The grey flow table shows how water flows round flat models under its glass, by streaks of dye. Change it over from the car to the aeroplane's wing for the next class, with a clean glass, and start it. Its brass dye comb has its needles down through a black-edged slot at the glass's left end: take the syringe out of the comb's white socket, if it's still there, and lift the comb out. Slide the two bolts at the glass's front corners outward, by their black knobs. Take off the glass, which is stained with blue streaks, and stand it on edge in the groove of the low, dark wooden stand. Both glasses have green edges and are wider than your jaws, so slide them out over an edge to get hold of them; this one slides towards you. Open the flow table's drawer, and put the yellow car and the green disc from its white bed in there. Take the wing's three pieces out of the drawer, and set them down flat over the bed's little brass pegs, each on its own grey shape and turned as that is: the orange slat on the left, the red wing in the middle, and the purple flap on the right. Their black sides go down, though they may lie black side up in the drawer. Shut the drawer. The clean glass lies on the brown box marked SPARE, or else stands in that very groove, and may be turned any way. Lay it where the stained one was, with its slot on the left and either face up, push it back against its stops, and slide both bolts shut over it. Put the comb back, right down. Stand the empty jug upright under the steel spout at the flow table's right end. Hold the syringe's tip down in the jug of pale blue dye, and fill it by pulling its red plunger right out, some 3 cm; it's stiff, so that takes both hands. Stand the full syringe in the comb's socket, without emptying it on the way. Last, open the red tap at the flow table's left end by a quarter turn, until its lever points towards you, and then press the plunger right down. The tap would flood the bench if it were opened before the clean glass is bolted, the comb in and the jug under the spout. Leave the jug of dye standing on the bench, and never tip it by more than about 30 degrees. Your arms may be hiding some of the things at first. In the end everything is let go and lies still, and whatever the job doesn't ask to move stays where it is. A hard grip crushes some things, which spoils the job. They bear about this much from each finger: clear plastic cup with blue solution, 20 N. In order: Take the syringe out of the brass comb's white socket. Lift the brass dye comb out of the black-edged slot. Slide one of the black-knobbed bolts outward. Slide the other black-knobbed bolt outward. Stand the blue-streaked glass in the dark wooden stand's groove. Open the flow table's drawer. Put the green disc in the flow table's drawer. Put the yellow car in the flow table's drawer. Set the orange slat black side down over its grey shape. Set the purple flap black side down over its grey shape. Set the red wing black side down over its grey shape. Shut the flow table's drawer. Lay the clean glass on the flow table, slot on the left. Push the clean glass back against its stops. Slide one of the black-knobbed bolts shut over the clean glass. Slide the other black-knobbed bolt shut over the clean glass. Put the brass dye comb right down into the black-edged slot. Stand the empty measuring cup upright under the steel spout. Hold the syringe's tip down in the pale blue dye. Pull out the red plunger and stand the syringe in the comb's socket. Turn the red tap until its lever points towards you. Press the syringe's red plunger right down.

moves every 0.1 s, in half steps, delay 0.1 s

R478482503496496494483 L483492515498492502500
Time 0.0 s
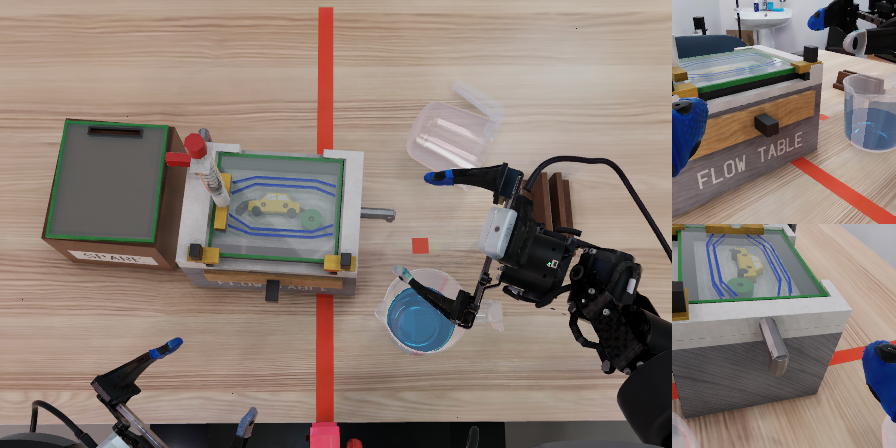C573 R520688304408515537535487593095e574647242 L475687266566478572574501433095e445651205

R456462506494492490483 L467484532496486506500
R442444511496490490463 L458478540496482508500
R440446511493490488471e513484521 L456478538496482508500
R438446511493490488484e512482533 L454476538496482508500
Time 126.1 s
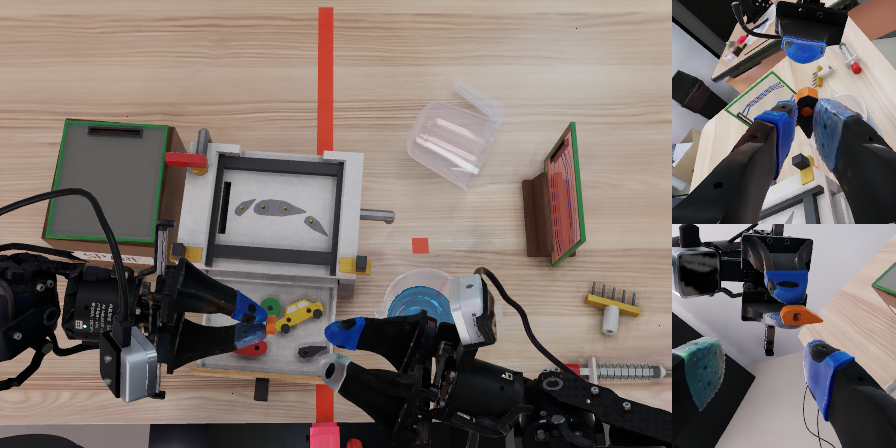C573 R498656268405492529515571569039e588628236 L490659273599512492486565425010e409624242

L508486494503506484490
L508486494503506486490
L504490498504504490490
L504490496503504488490
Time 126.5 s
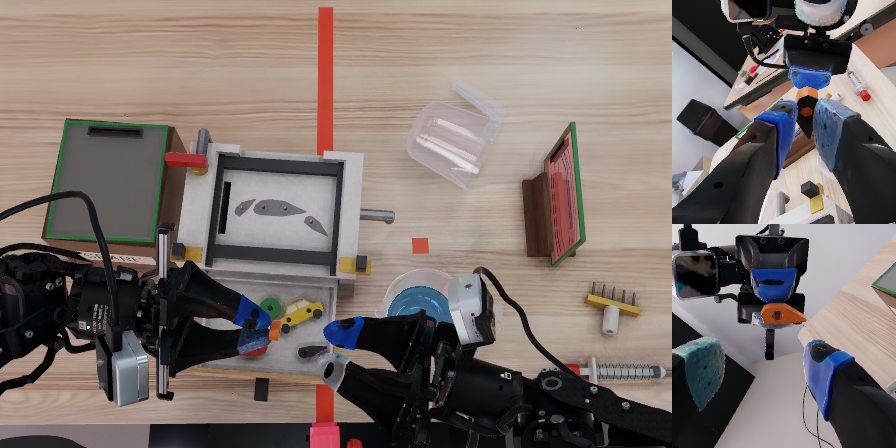C573 R498656268405492529515571569039e588628236 L491656271599500487490568427010e411628242

L504488496503506486490
L504490496502504490490
L504496498
hold
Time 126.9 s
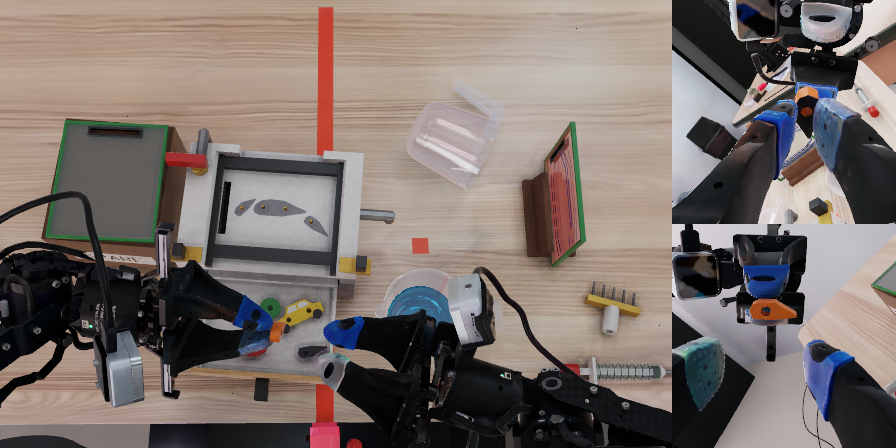C573 R498656268405492529515571569039e588628236 L491655270599494485493569428010e412629243

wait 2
R494498504502502500500
R488498511504504500500
R486496509
R488496507502502502500
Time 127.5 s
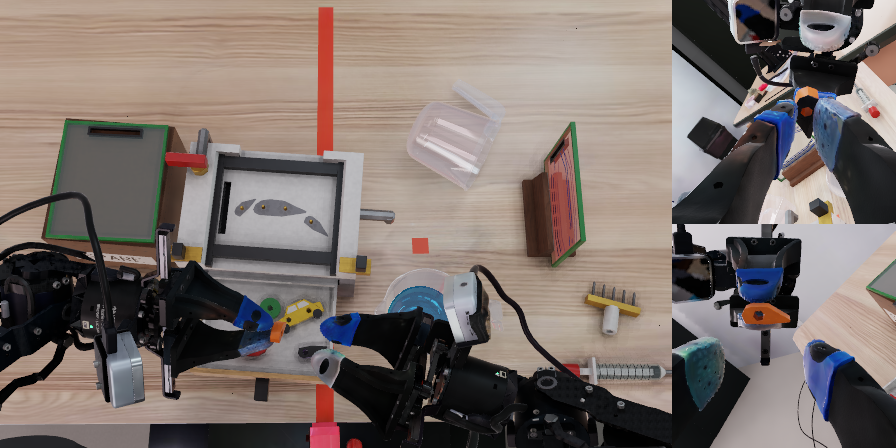C573 R497656269405493531517570569039e588629236 L491655270599494485493569428010e412629243

R486496507
R484494507
R486494507
R486494507
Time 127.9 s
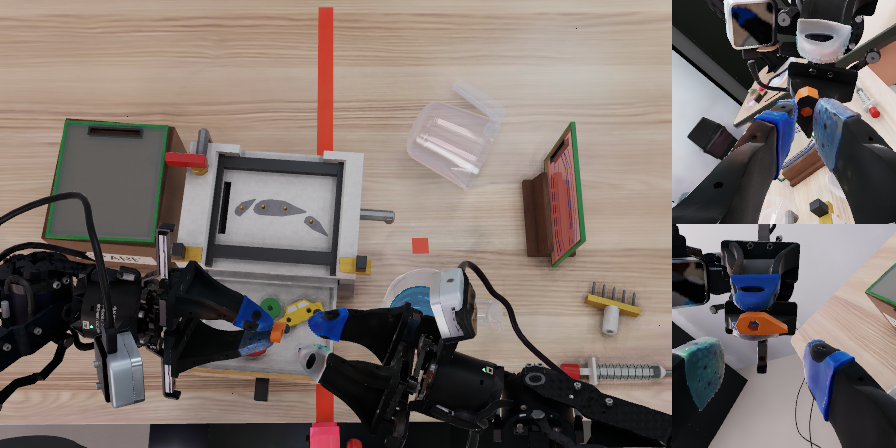C573 R494656270405493531518570569039e587632236 L491655270599494485493569428010e412629243

R486494507
R484494505
R488494505
R494494502500500502492
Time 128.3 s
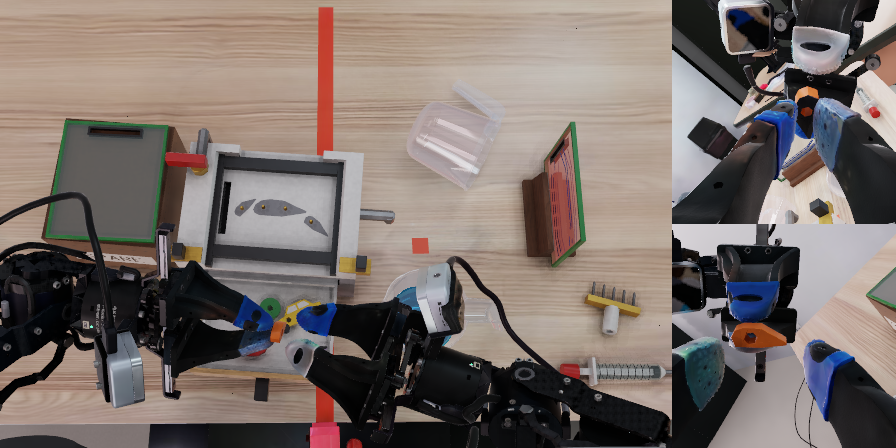C573 R492656271405493531518570570039e585634237 L491655270599494485493569428010e412629243

R498494502500500502492
R500496500500500502484
R500496500500500502484
R500498502500502500484
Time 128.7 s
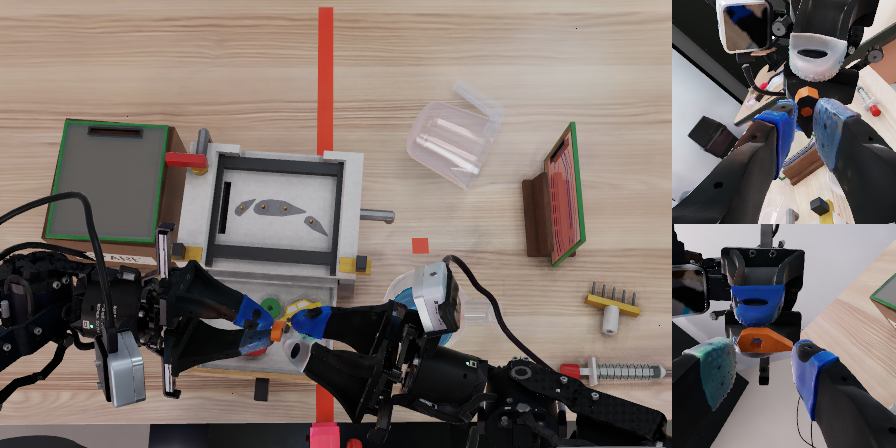C573 R491656271405492531517570570027e585634237 L491655271599494485493570428010e412629243

R500498500500500500484
R500500500500500500492
R500500500500500500492
R500500500500500500492
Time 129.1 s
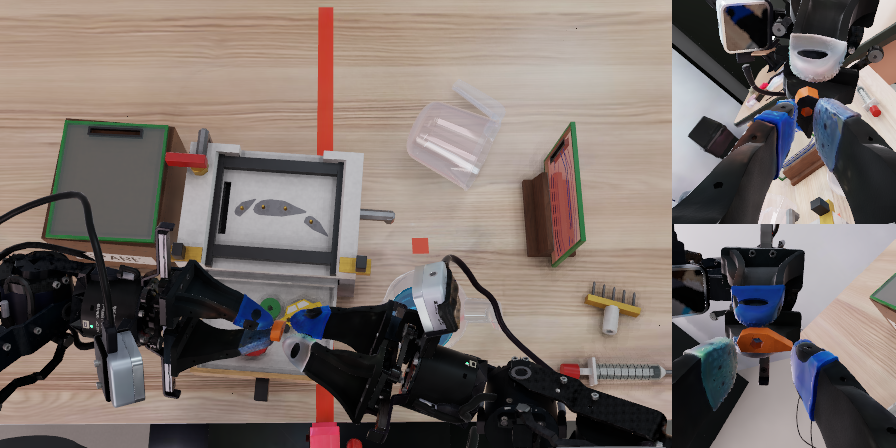C573 R491655271405492531517570570027e585634237 L491655271599494485493570428010e412629243

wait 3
L500500500500500500514
L500500500500500500510
L500500500500500500508
hold
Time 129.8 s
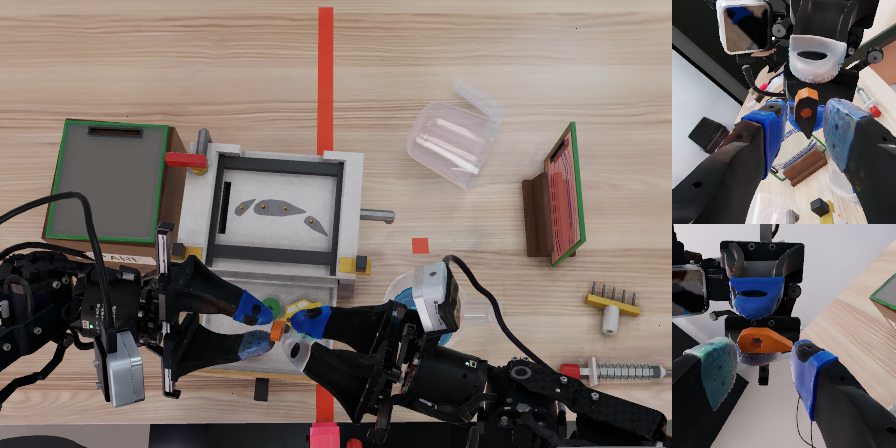C573 R491655271405492531517570570027e585634237 L491655270599494485493570428020e412629243

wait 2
L482502505
L464502508
L458504508
L462502508500496504500
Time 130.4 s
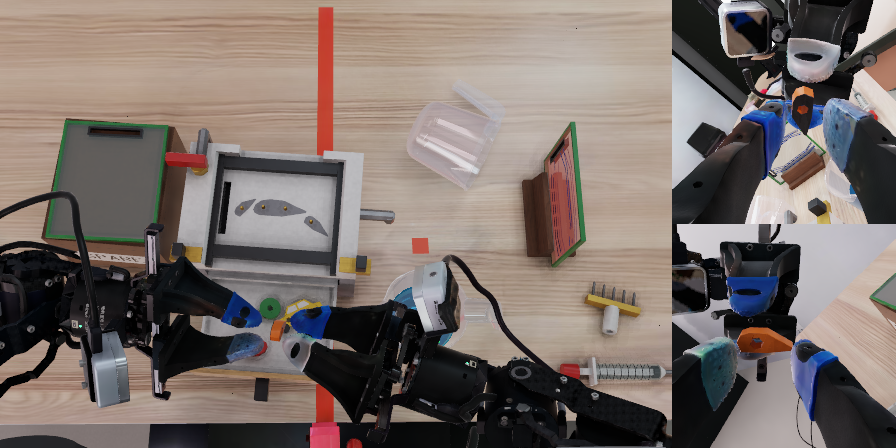C573 R491655271405492531517570570027e585634237 L488654270598492483493569428020e411628242

R496508510500500492490 L468494504496492504500
R493518520499498482490 L472490499494490504500
R488522535501496472490 L467478490492488504500
R484522543500496466490 L461470484488484507500
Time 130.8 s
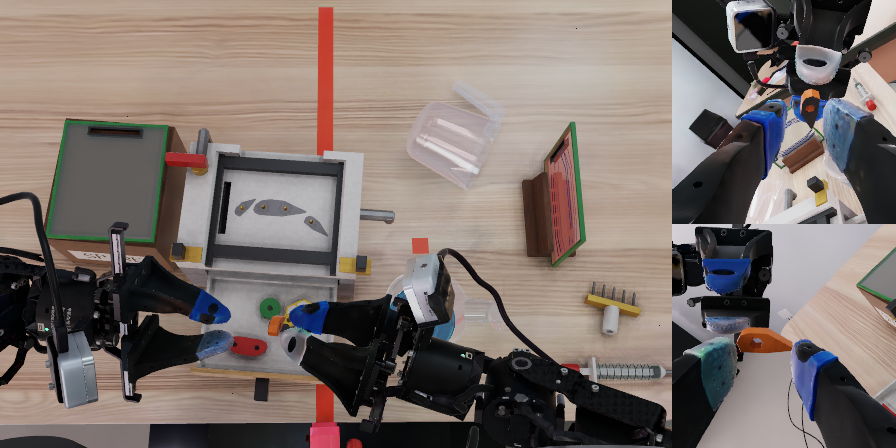C573 R490659274405502530523569569027e585635238 L482652270599493488496567426020e409623240

R482518547500496464490 L451462478484480509500
R482516545500496466490 L447460475483478511500
R487506531501498480490 L463476482486486511500
R485506529501496480490 L471484483488490509500
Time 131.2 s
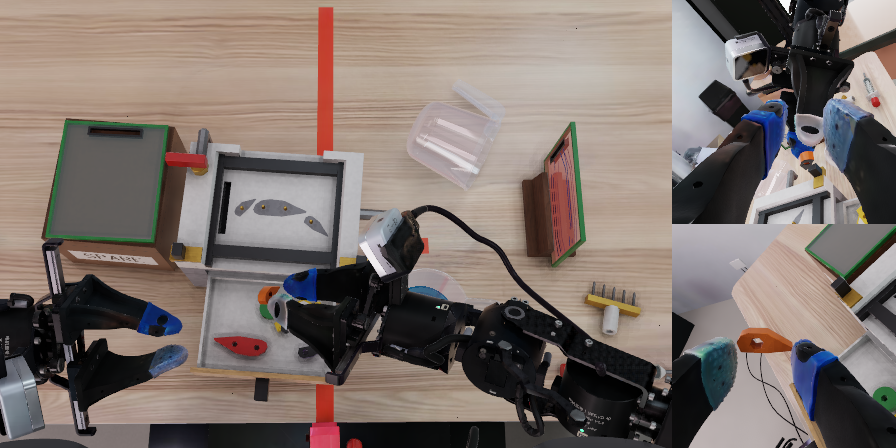C573 R488665281407525528538563568027e583636243 L475645267600495500503561421020e406609234

R486518533498496468490 L475480487490490504500
R482516545500496466490 L482488491494492504500
R480514545500494466490e458528546 L492498496
R480516543500494464490e452528550
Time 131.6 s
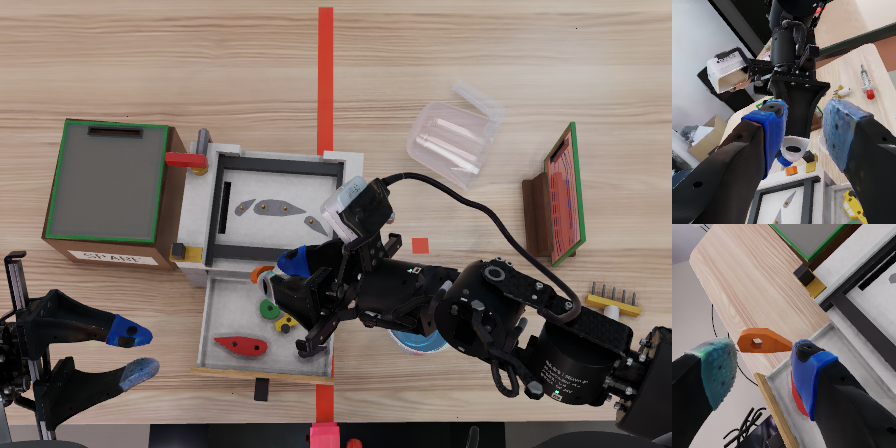C573 R486670287415547525550554567027e578639251 L471642265600499506506557418020e407600231

R478514543500496466490
R476514541500494466490
R478516539500494464490
R478516537500494464490
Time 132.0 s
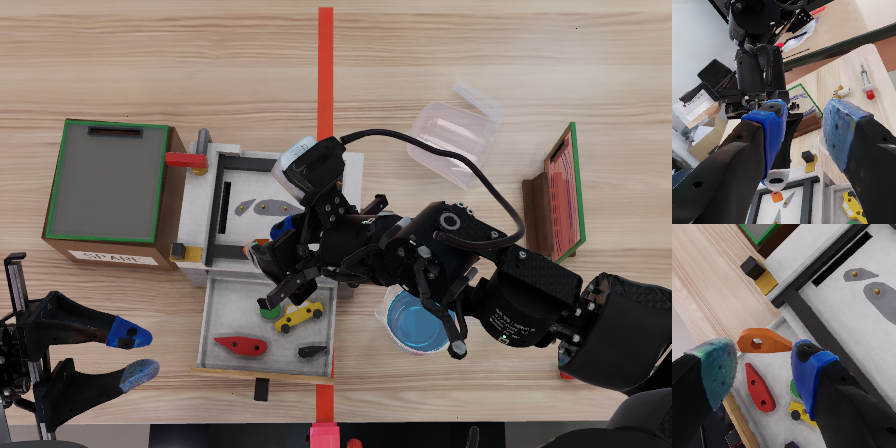C573 R484674294428566522560543567027e570643260 L471642264600499506506557418020e407599231

R478516537500494464490
R480516535498492462490
R480516535500492462490
R480516537500494462490e422488542
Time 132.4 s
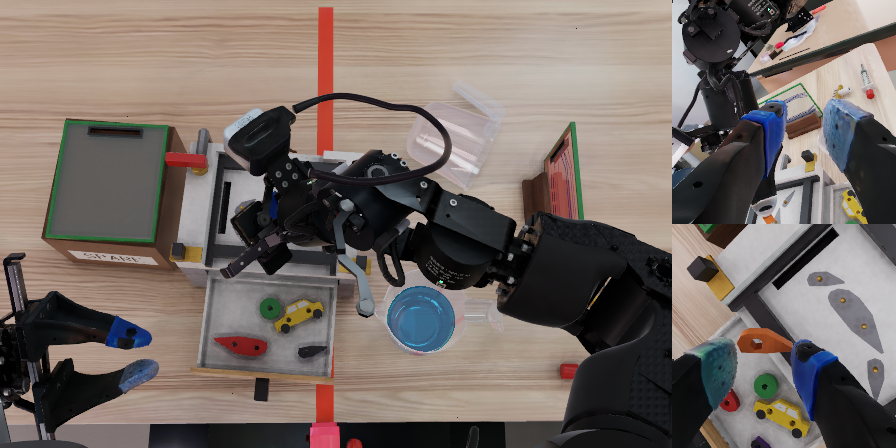C573 R481680302450585517568526569027e557640273 L471642264600499507506557418020e407599231

R482518535500494462490e418488534
R477516529498494466490
R481512529498494468490
R487510523499494476490
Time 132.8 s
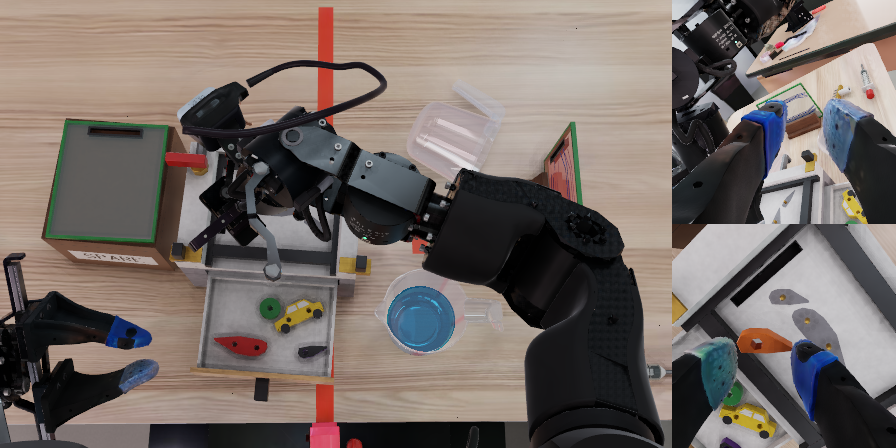C573 R479684308474595514571509570027e544637280 L471642264600499507506557418020e407599231

R491506516501496482490
R494512510501496488490
R496516506502496494490
R500514504
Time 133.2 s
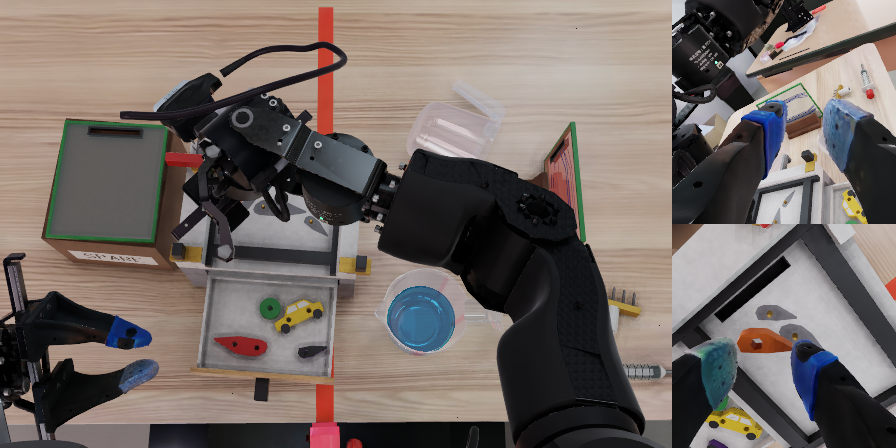C573 R477686311484598513570502572027e536634282 L471642264600499507506557418020e407599231

R502514502
R502516498
R502518498
R502520498e491518488
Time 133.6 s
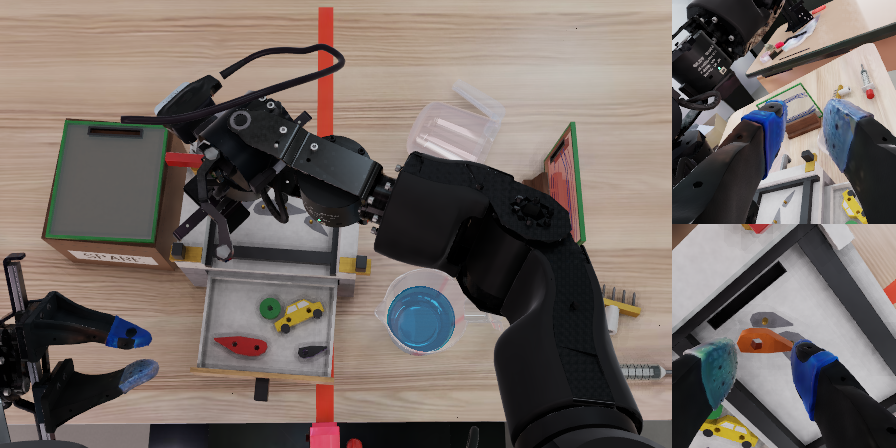C573 R477688311484598514570501572027e535635282 L471642264600499507506557418020e407599231

R500518498e491518488
R498512494
R500504498
hold
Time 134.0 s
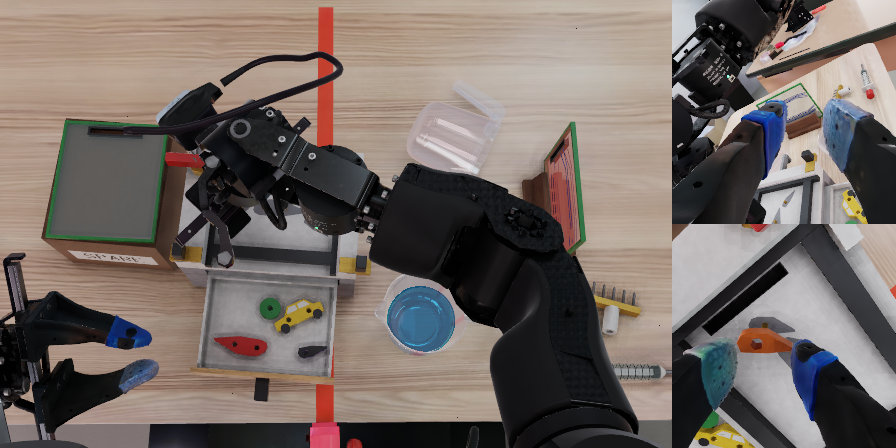C573 R477691311484598514569501572027e534637280 L471642264600499507506557418020e407599231

hold
R504506502
R506512500
R506516500
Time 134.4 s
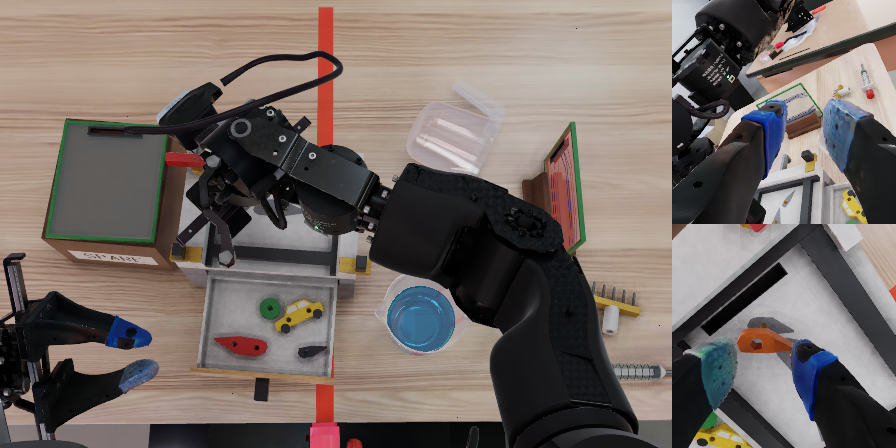C573 R477691311484598514569501572027e534637280 L471642264600499507506557418020e407599231

R504518500
R504514502
R502508500
R502504500
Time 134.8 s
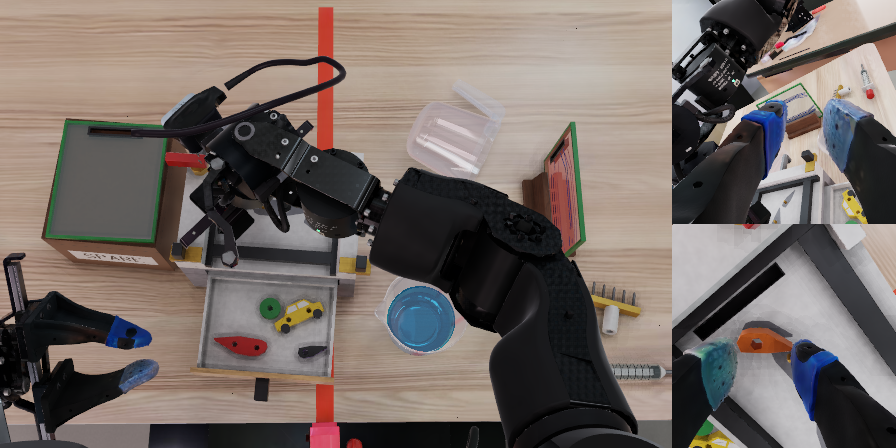C573 R478693311484598514569501572027e534638279 L471642264600499507506557418020e407599231

hold
hold
R502506498
R500510498
R500512498
